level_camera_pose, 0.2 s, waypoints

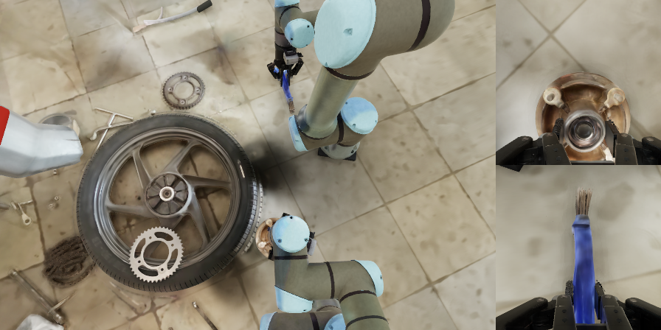R 144 970 628, 7 94 -33, -98 0 -20, 24. L 93 923 34, 0 100 0, -35 0 -94, 49. Camera 994, 0 96 29, 100 0 0
R536742407507594467402500480024 L523731259500600500465500406049

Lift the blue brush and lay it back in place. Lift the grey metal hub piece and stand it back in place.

R536742407507594466402501480004 L523731259500600500465500406014
